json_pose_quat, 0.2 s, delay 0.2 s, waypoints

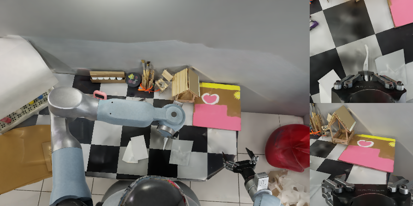R 291 -339 125, 77 19 -61, 25 -97 0, 104. L 335 -43 98, 0 1 -100, -34 -94 -1, 8. Camera 79 8 1233, 34 1 -94, 7 -100 2
{"right": {"position": [0.291, -0.339, 0.125], "rotation": [0.054, -0.889, -0.111, -0.441], "gripper": 0.104}, "left": {"position": [0.335, -0.043, 0.098], "rotation": [0.004, -0.985, 0.171, -0.001], "gripper": 0.008}}

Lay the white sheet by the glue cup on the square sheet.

{"left": {"position": [0.291, -0.076, 0.091], "rotation": [-0.003, -0.994, 0.111, 0.001], "gripper": 0.000}}
